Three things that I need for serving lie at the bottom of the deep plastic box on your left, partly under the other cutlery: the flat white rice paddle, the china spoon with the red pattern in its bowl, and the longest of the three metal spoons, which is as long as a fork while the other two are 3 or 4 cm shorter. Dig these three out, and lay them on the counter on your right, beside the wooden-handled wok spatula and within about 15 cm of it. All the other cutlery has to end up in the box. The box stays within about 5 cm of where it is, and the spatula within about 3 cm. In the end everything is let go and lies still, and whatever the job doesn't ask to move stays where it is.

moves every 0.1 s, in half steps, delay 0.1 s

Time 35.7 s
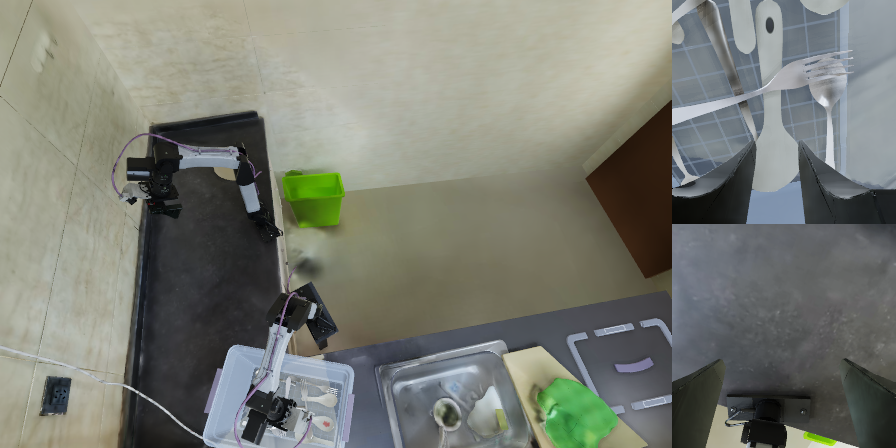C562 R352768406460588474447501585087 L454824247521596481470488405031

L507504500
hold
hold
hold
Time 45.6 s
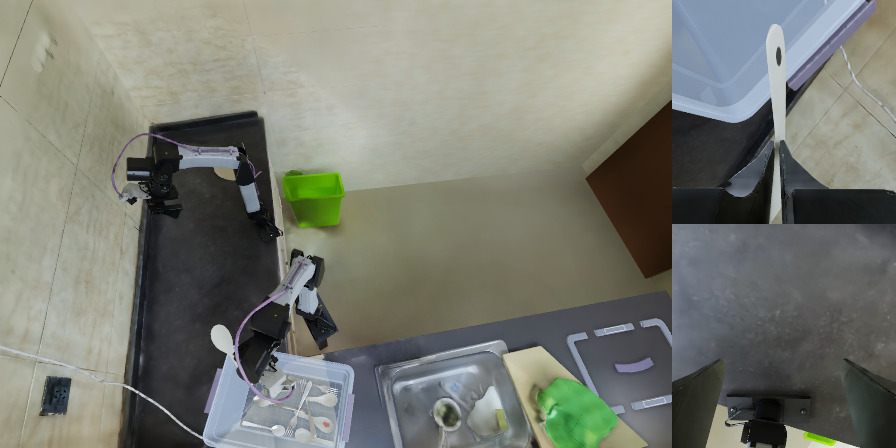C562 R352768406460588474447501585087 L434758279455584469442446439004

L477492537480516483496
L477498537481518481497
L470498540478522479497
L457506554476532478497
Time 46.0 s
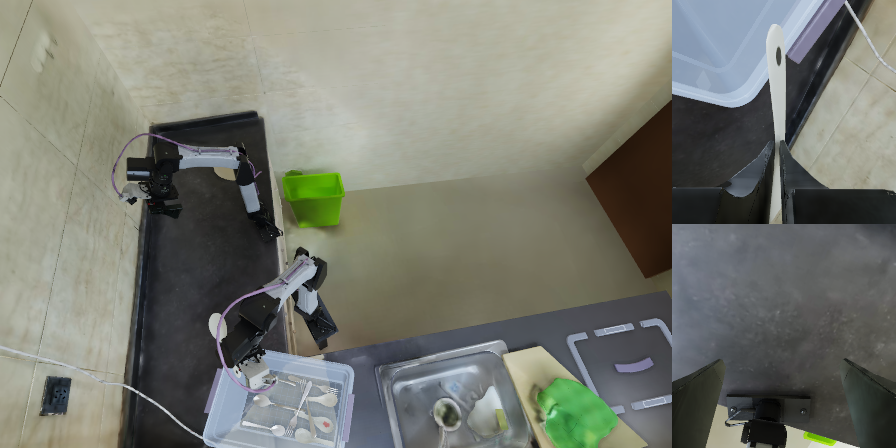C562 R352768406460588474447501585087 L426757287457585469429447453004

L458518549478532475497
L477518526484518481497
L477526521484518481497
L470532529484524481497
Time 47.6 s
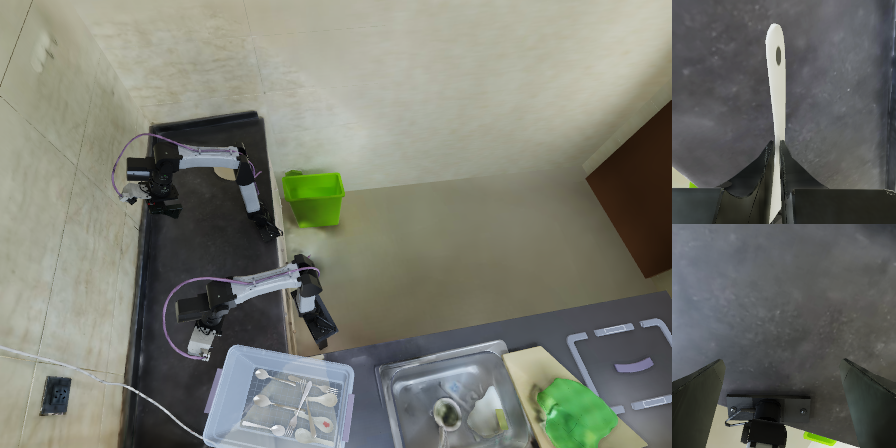C562 R352768406460588474447501585087 L399785314461591484408463515004

L499572544508524503497
L501572543510522506497
L503574544512520507497
L506572544512518507497
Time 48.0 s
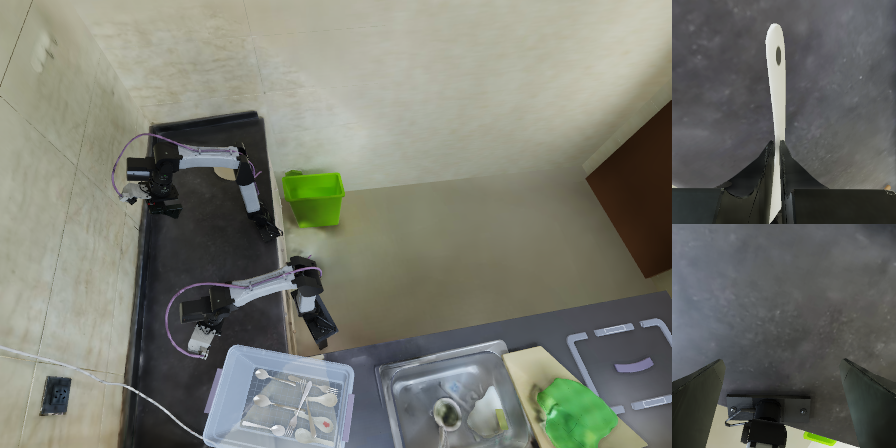C562 R352768406460588474447501585087 L396797318457590492411460520004

L508574545514518508497
L506576544515518510497
L509574543516518508497
L508574545516518508497
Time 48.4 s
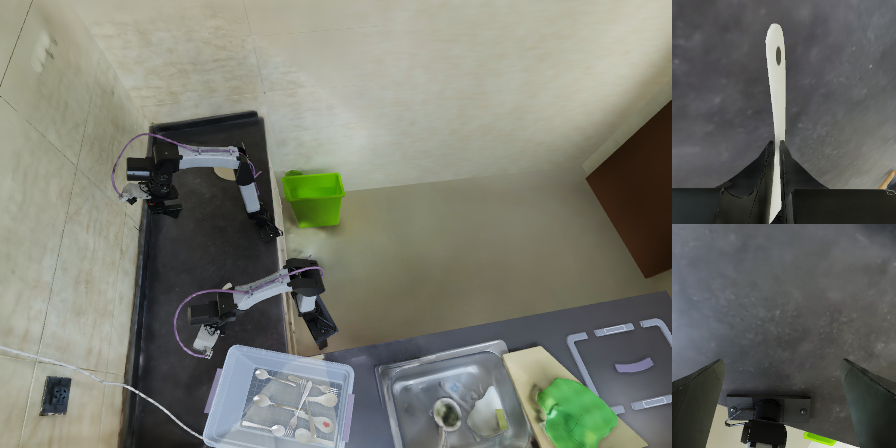C562 R352768406460588474447501585087 L395810323452588501415453523004

L506580544515518510497
L509584543516516505497
L517564537511514497497
L516554531508512498497
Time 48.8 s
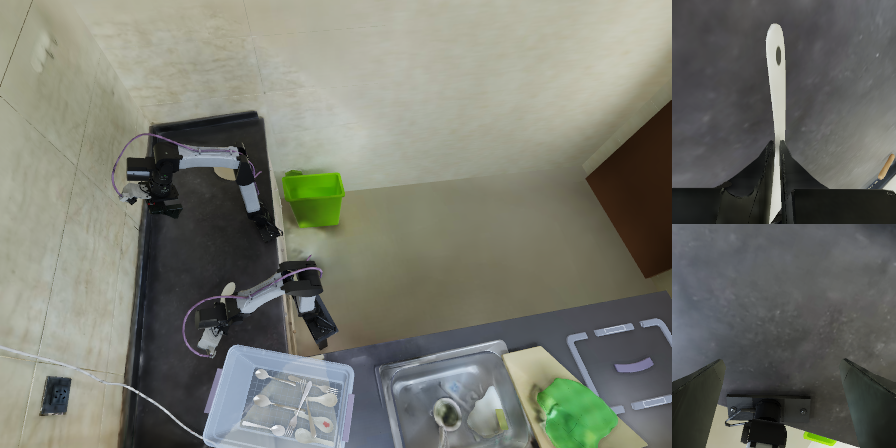C562 R352768406460588474447501585087 L393821328447584510419446525004

L510546522505510503497
L512552522504508500497
L518552523505508496497
L516538519504508498497
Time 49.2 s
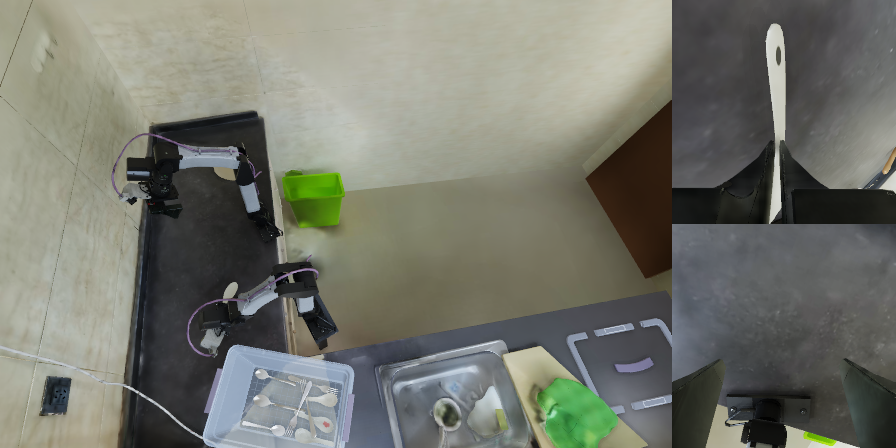C562 R352768406460588474447501585087 L392828330445583514421444525004

L517532515504506498497
L516528512502506497497
L517530511
L515530510
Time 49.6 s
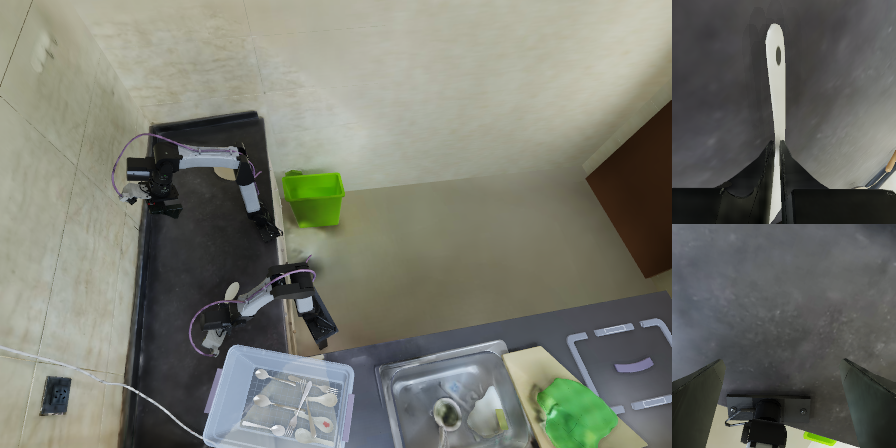C562 R352768406460588474447501585087 L393831331446583516422444525004

L515532510
L518530509
L518524509
L517518511
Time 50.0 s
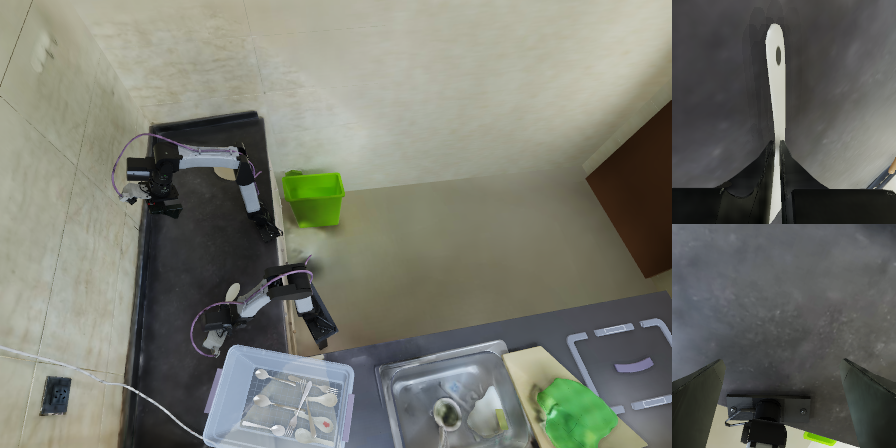C562 R352768406460588474447501585087 L393834331446583516421444526004

L514514508
L515514510
L515514510
L515514510
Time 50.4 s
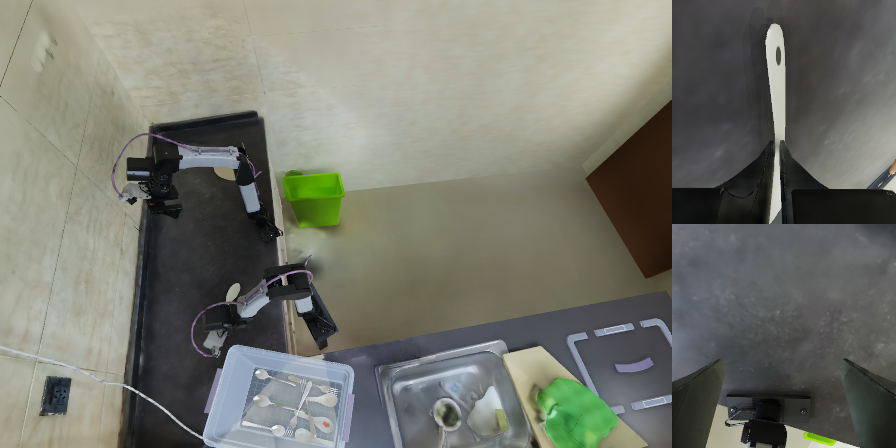C562 R352768406460588474447501585087 L393835331446583516421444526004

L512510507
L507504504
L505502503
L505500503
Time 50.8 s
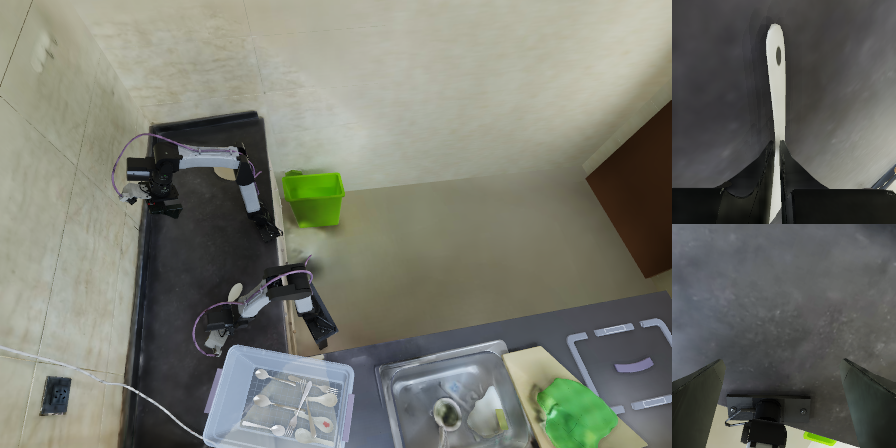C562 R352768406460588474447501585087 L394836332447583517421444527003

L503500502
hold
hold
hold
L502496501500498500527
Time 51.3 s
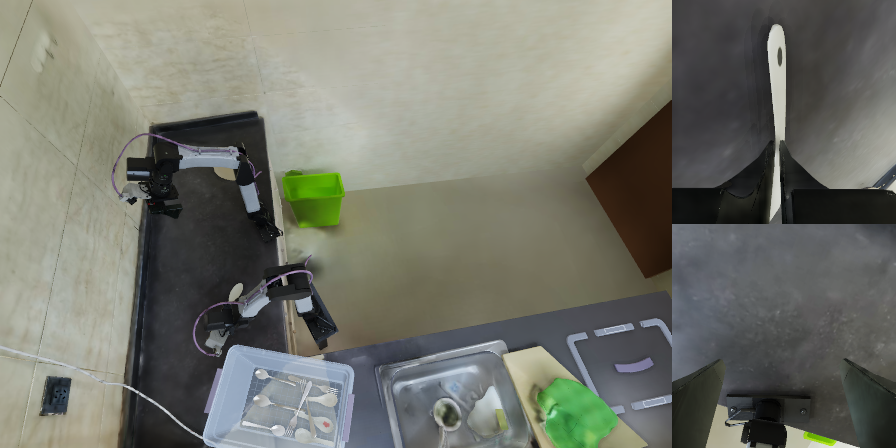C562 R352768406460588474447501585087 L394836332447583517421444527003

L502494501500498500527
L499464497499498502520
L496432495
L485422490497498508500
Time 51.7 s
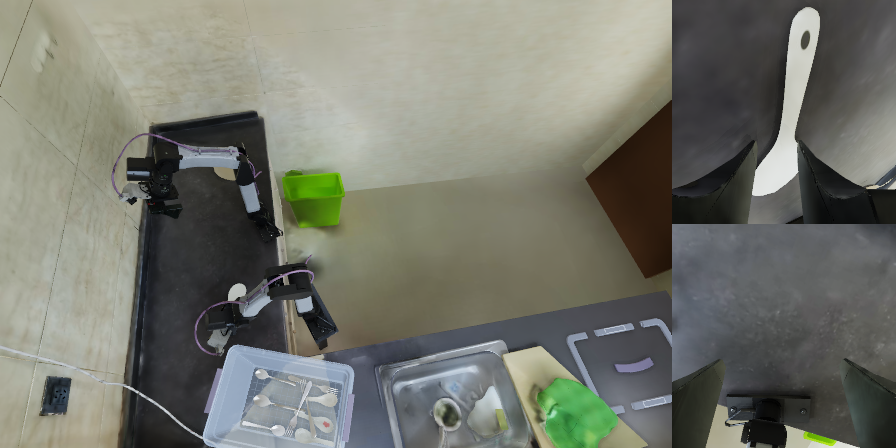C562 R352768406460588474447501585087 L398836333451585518419448527030

L470404479495494508500
L479402473492492502500
L481404470490490501500
L479400461486486503500
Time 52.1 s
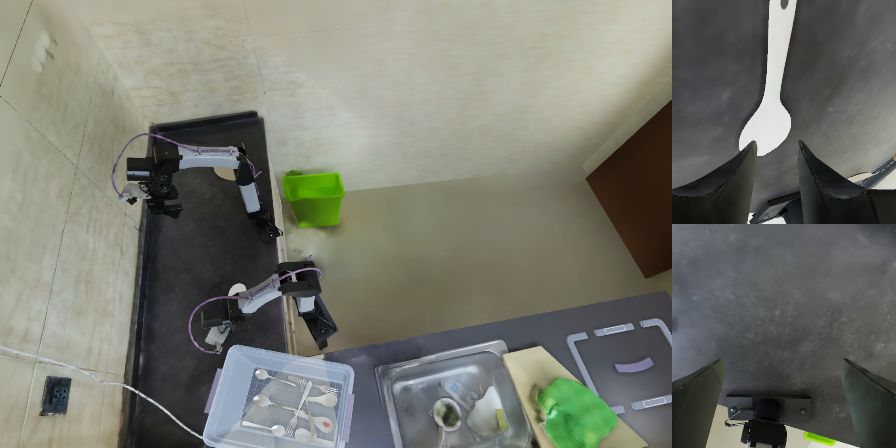C562 R352768406460588474447501585087 L399824333455587519417451526030

L485400456485484498500
L486406454483484497500
L487404449482482498500
L491404447480480497500
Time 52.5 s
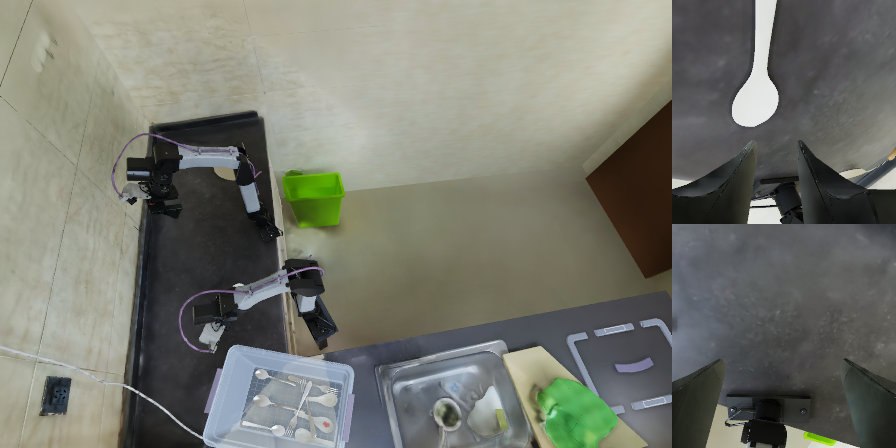C562 R352768406460588474447501585087 L400811331460590515413457526030

L492408448482480496500
L493408444480478497500
L496412441482474496500
L498422440483474494500
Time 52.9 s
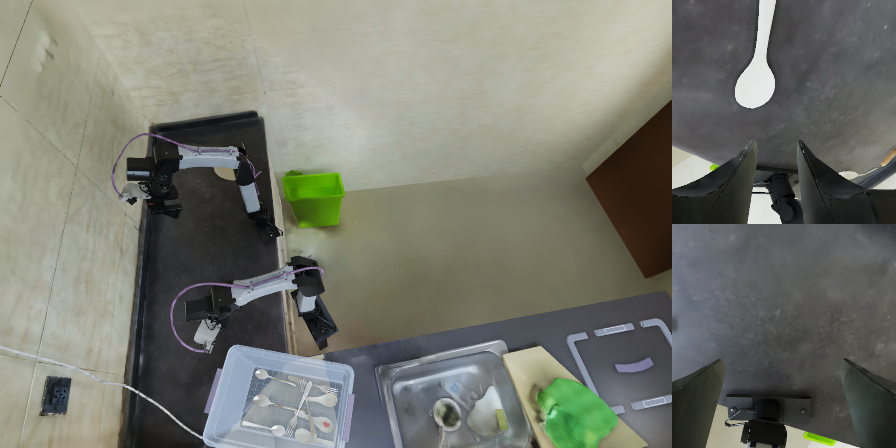C562 R352768406460588474447501585087 L402794326464593506409464522030

R508512486504496498500 L501424437484472495500
R516524470508494495500 L506426433484468495500
R520532463509492494500 L508428434485468498500
R522534462510494495493 L510430431485464502500
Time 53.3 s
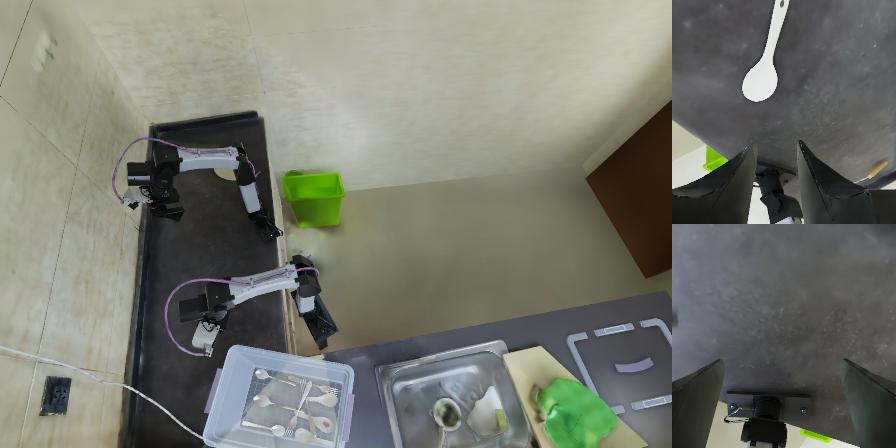C562 R354770403463589474443501582087 L405784321468595499406468514030

R520536463510496495493 L515432427485460502500
R521534466510496495495 L517438431487460502500
R520536463510496495495 L520440426487458506500
R524540458512494496500 L525444422488454509500
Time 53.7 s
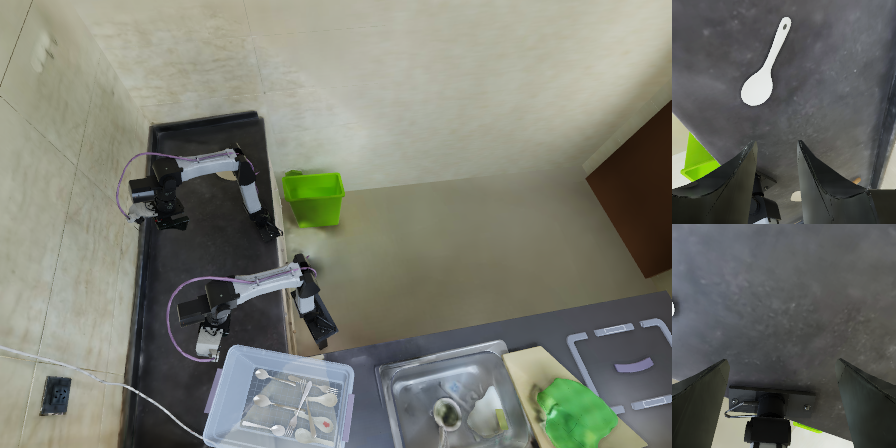C562 R358776396468592477438499579079 L409773313468594490405468500030

R518536464510496495500 L522456434489462507500
R519542462511496493500 L528456433491458511505
R520548456514496492500 L535452428492454514505
R528556447515492491492 L545448420492448516500
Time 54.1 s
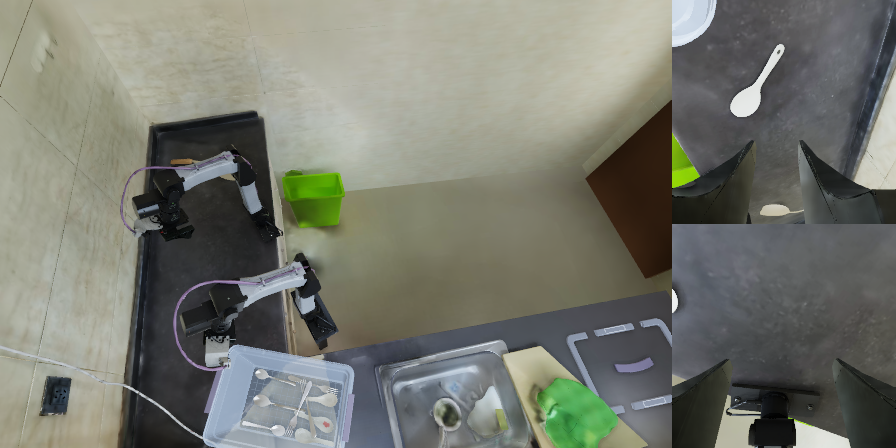C562 R363781389472594480434496575076 L413768304468593483408465483033

R529558442516492489492 L549444422493448519500
R528556444515492491492 L552452424496448518500
R528556444514490490500 L551460426498448518500
R529556445514490490494 L549470429504450517500
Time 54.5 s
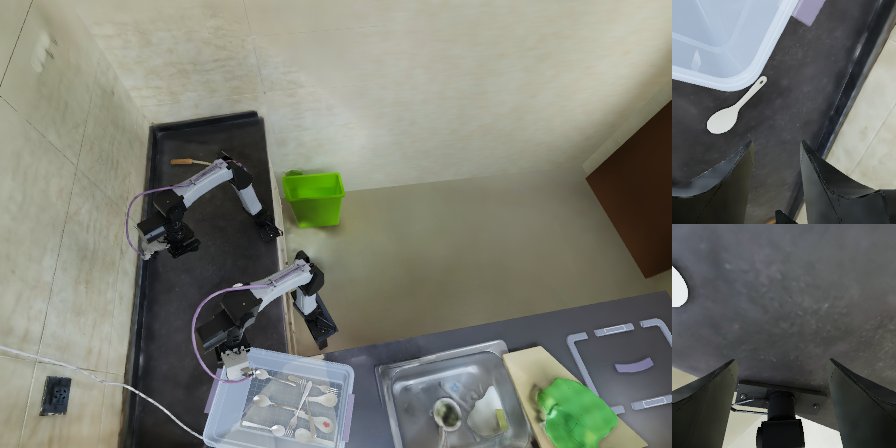C562 R368790379480597485427495569066 L421763292468590472419458460034

R532556445514490490500 L548476431505450515500
R533558443514490490494 L548486431509450512500
R532556445514490490500 L548496431510450511500
R530554444511490490494 L547510428512450507505
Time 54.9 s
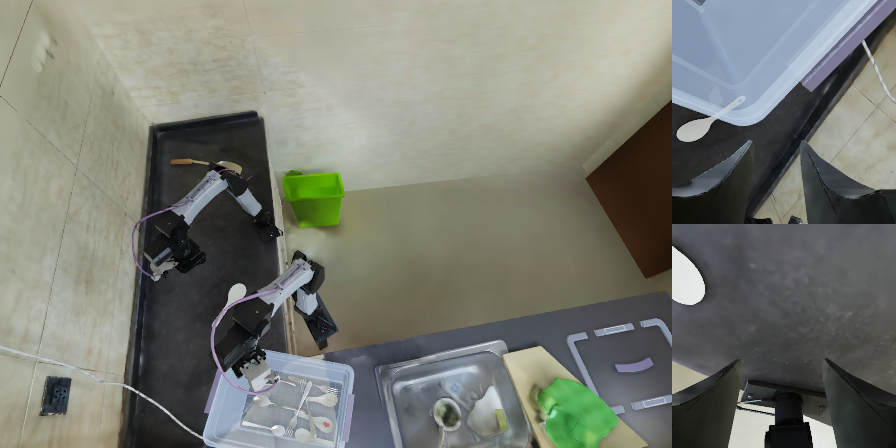C562 R374799370487599491422495562059 L430761281470590468435456438034

R528550440510490492500 L545524427514450504505
R519530455503494495500 L530522448511466502500
R515522453500494496500 L527534449513468498500
R516518448498494496500 L533544443512466496500
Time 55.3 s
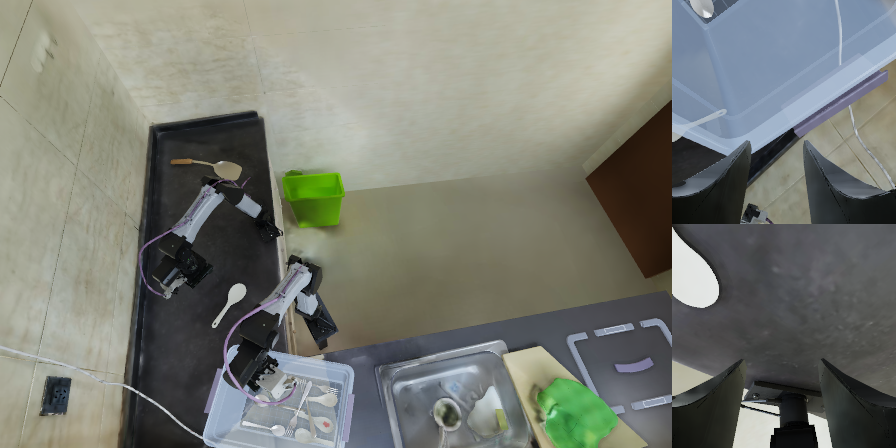C562 R378807364493600499418495556055 L436764273476592468450460423039

R517518450499492494500 L534546446512466496500
R520524449499492494494 L534556448514466492500
R520524449499492494494 L536564449514468490500
R520522449499492494500 L540568447512468489500
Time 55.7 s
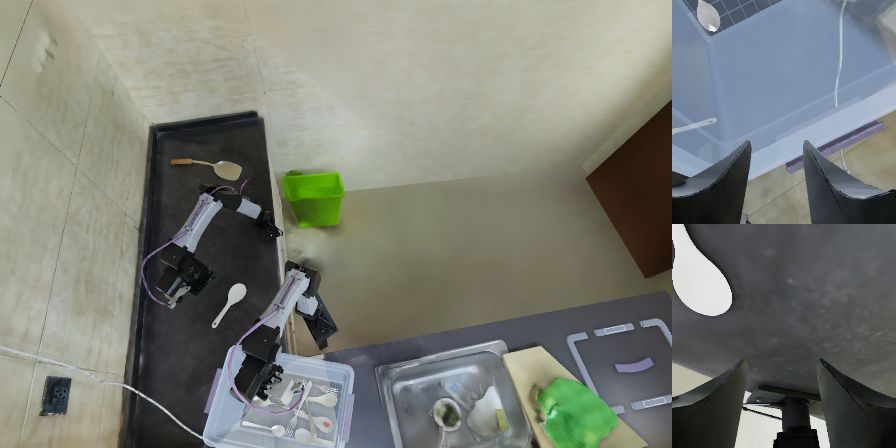C562 R381812359495600501415495552051 L440772267481594472461467414039

R521524447497492493500 L541576450512470484500
R521524447497492493500 L542580455512472481500
R522524450496492495500 L539578460512476481500
R523524448498492496500 L539582463512478481500
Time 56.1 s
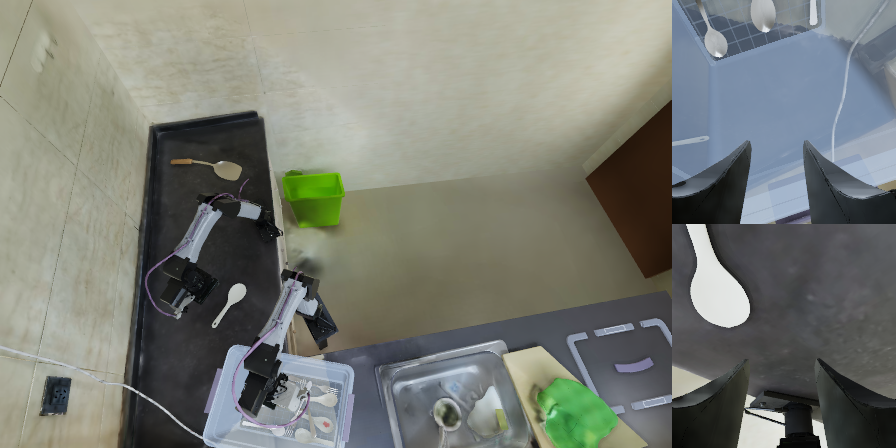C562 R384817352498600503412497547049 L444785262490597479470477408039

R523524448498492496500 L538584465512480481500
R522524450498492496500 L537582467512480481500
R522524453498492496500 L536584468513482480500
R522524450496492495500 L537586467511482479500
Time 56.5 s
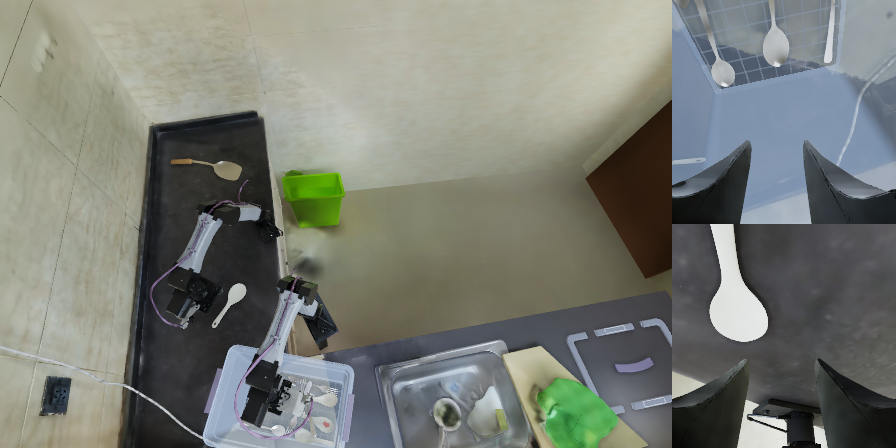C562 R387821347499600505410497543049 L447796259496599484474484405039

R521524452495492497500 L538584469511482479500
R522524453495492497500 L539584472511484479500
R521524454497492498500 L536576476508484479500
R519520458497492498500 L534568476506486483500
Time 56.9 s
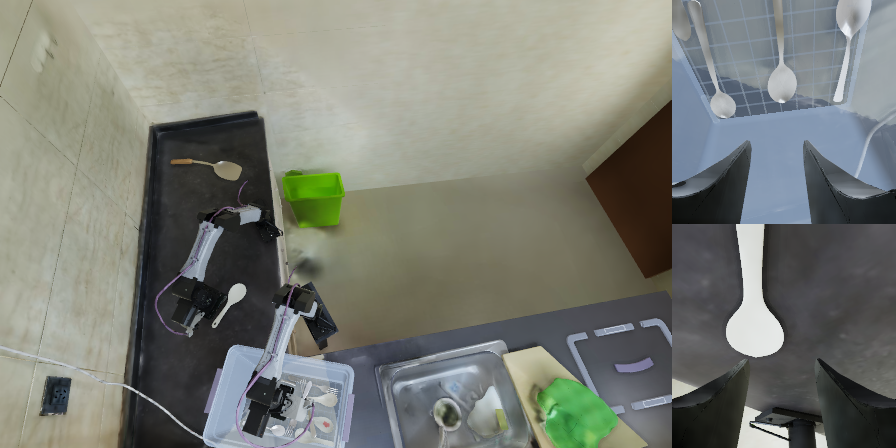C562 R390825342500600505408498540049 L449809256504600491477492403039

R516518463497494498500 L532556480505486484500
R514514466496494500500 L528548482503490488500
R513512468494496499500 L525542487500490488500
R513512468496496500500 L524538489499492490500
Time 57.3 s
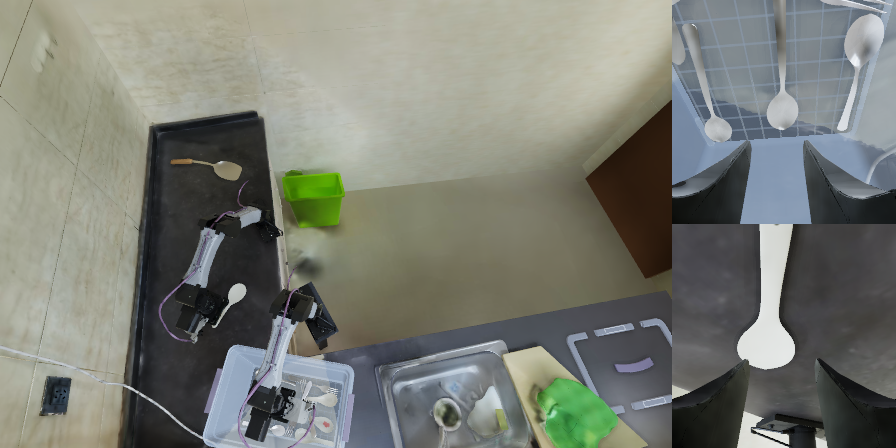C562 R392828338500600506407498537049 L450817255507600494479496402039

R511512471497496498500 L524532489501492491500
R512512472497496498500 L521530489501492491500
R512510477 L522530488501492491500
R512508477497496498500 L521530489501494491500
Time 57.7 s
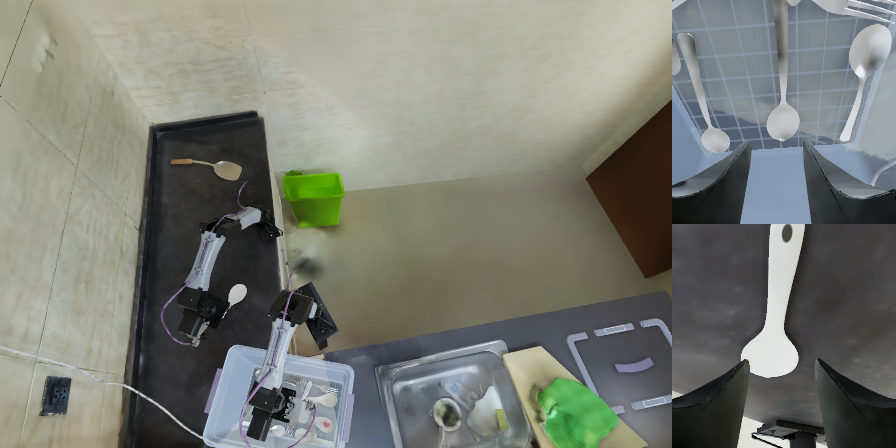C562 R393830336500600505407498536049 L451821255508600494480496402039

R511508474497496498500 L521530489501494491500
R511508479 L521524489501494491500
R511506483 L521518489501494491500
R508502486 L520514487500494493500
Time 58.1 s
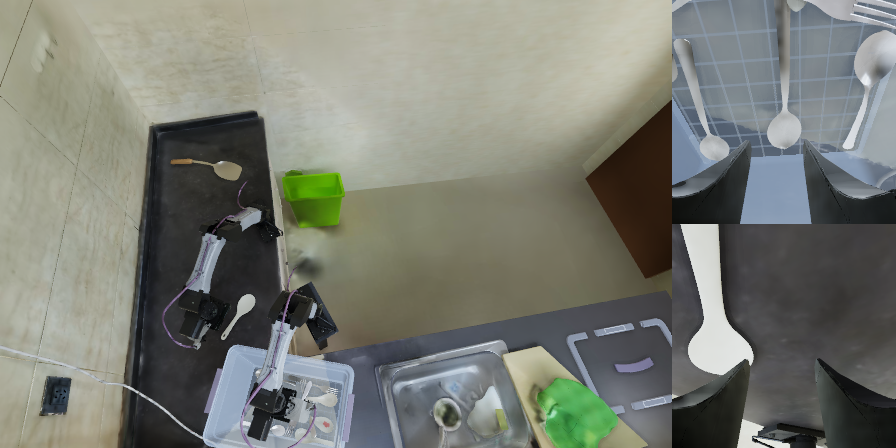C562 R393831334500600505406498535049 L451823255508600495480496402039

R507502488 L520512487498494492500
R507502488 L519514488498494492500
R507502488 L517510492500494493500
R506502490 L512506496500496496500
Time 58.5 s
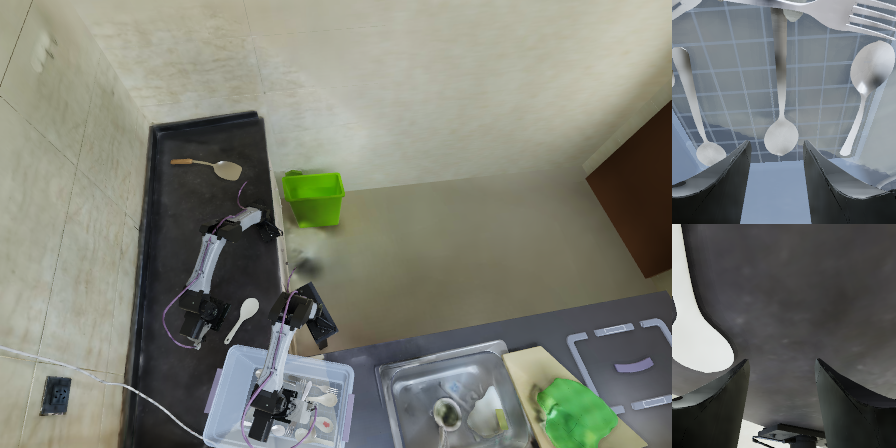C562 R393831334500600505406498534049 L452824254510599494481496402039

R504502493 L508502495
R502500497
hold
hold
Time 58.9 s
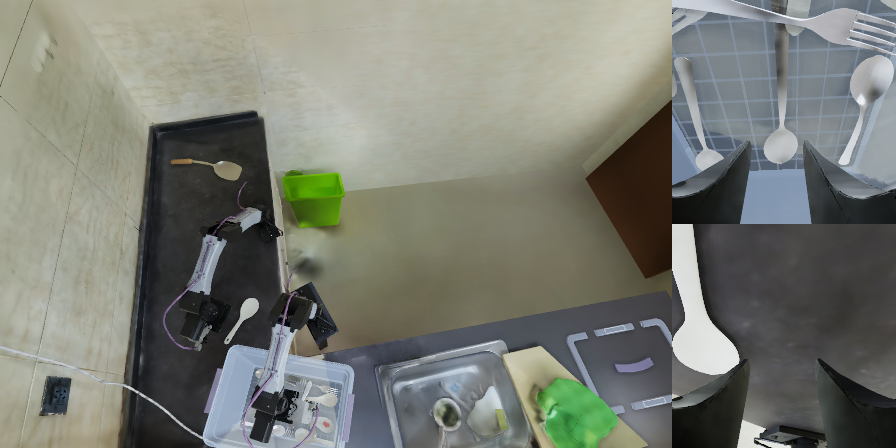C562 R394831333501600504406499534049 L453825253512599495482497402039

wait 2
R516500482499506502500
R535500463497512501500
R531500470497510501500
R532502471499514502500
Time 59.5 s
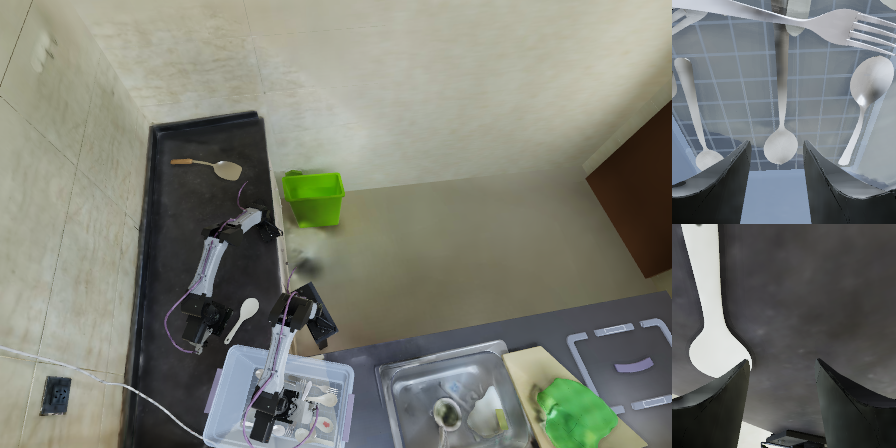C562 R397831329500600502406500535049 L453825253512599495483497402039

R526498474500516500500
R525500471499518502500
R519500481499514502500
R517500484499512502500
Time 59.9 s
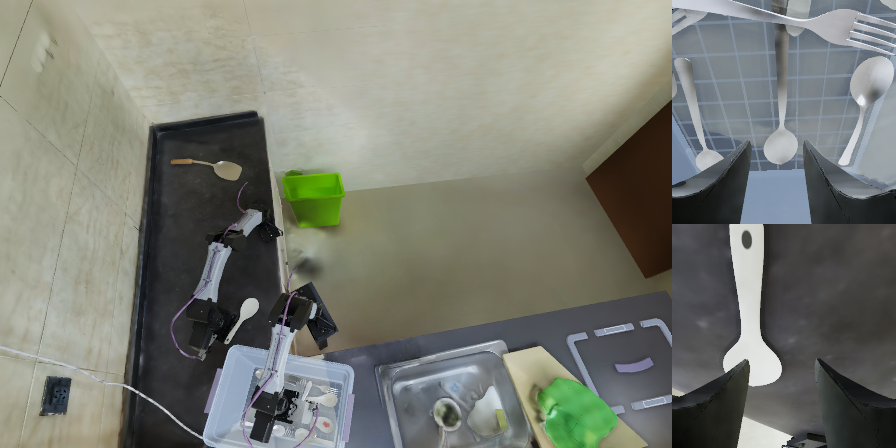C562 R402831324500600501408500540049 L453825253512599495483497402039

R513498487500510500500
R511500486500510500500
R513502487500510500500
R514502490500510500500
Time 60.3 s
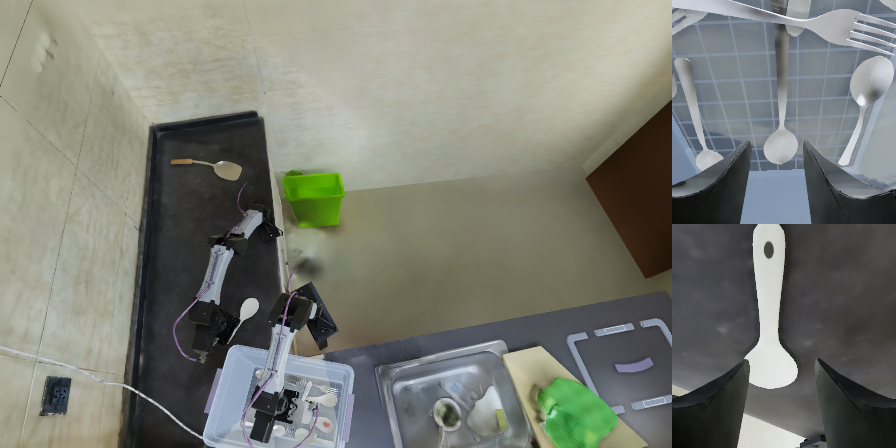C562 R404831321500600500410500543049 L453825253512599495483497402039

R514502490500508500500
R512500489500508500500
R510502492502506501500
R505502496
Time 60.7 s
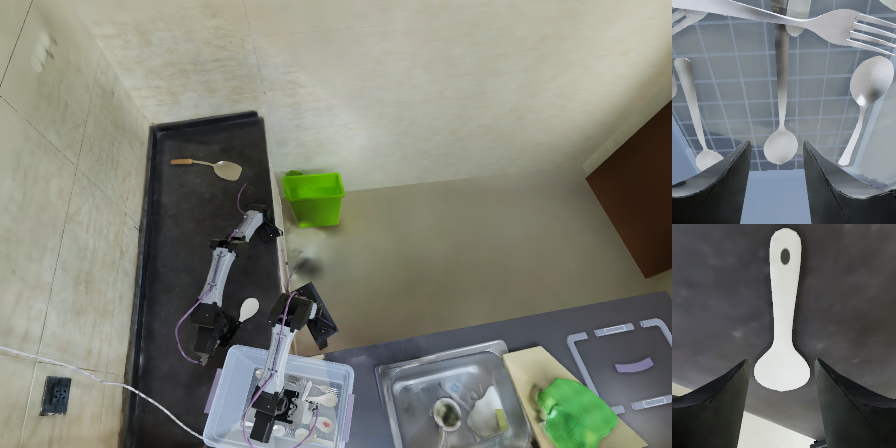C562 R406831319500600499411501546049 L453825253512599495483497402039

hold
hold
hold
R498502503
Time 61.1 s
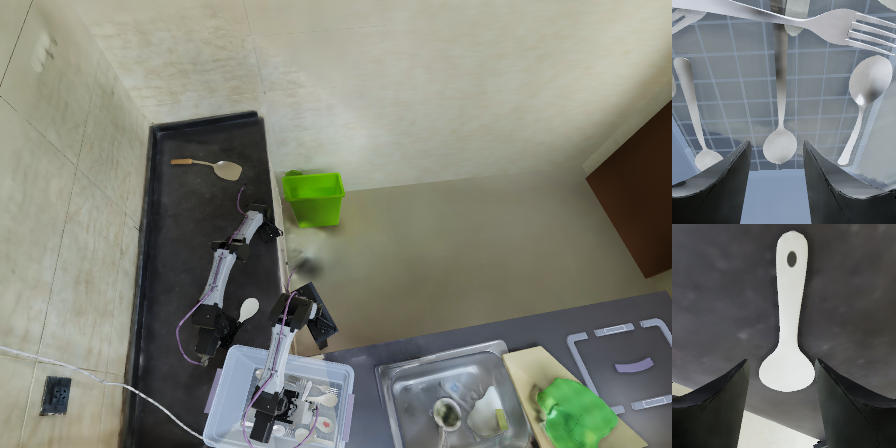C562 R407831318500600499411500546049 L453825253512599494483497402039

hold
hold
hold
hold
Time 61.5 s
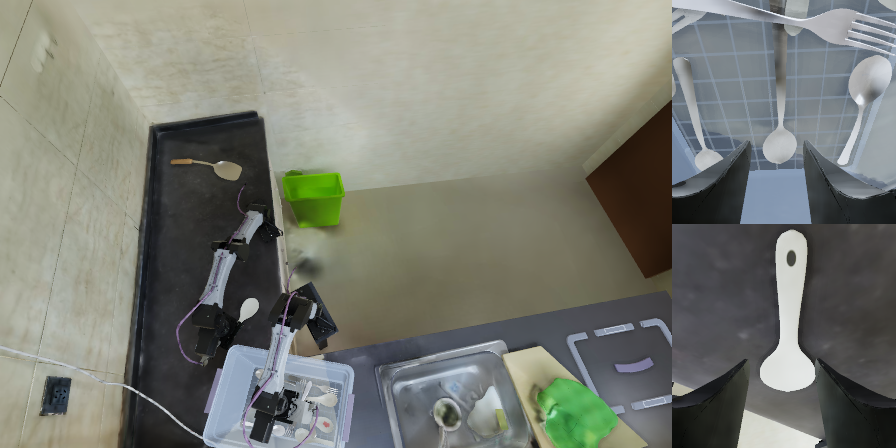C562 R407831318500600499412500547049 L453825253512599494483497402039

hold
hold
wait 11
R498520511506502501500 L500522504
R497540520512502503500 L499546509499502502500
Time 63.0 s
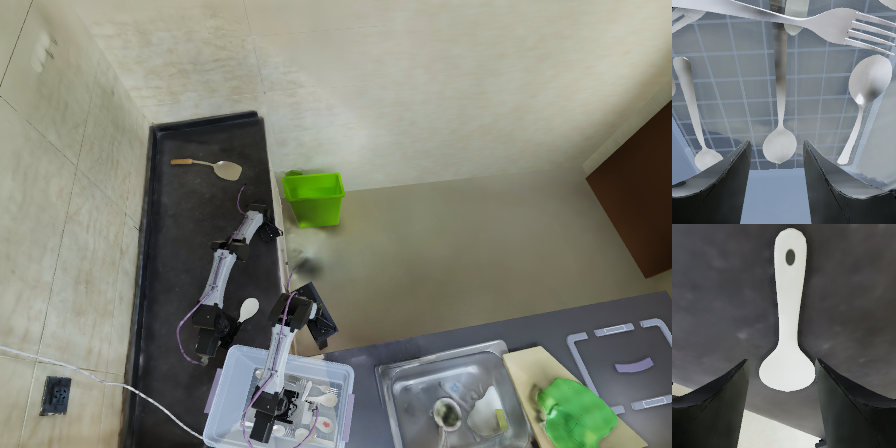C562 R407832319500600501412500547049 L453825252512599493483496402039

R496550518512502503500 L502564523502504501500
R492546509507502504500 L506572536507504500500
R492540505 L506560532506504501500
R494536501 L507550530504502500500
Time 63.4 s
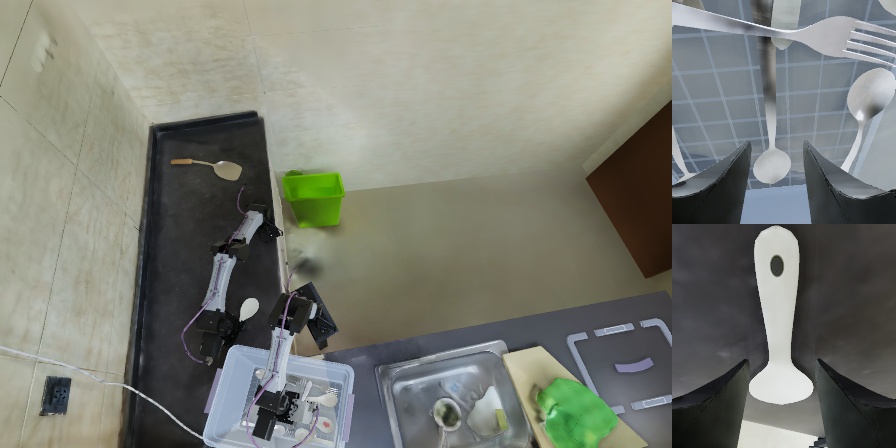C562 R407840323501600509412497548049 L452832252510599489482491402039

R494520499 L506534528
R494520499 L506522525506502499500
R494516494 L503510514
R494514491497502505500 L501506510503502499500
